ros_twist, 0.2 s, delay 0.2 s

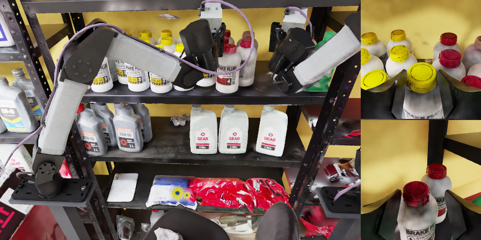R 441 -292 157, 87 -41 27, -43 -90 1, 67. L 396 -7 169, 99 1 15, 1 -100 -2, 47. Camera -411 2 450, 80 9 -59, 8 -100 -4

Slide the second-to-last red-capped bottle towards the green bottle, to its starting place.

right_twist: {linear: {x: -0.045, y: 0.014, z: -0.009}, angular: {x: 0.02, y: -0.02, z: 0.00}}
right_gripper: {position: 0.068}
left_twist: {linear: {x: 0.000, y: 0.005, z: -0.044}, angular: {x: 0.17, y: 0.09, z: 0.01}}
left_gripper: {position: 0.062}
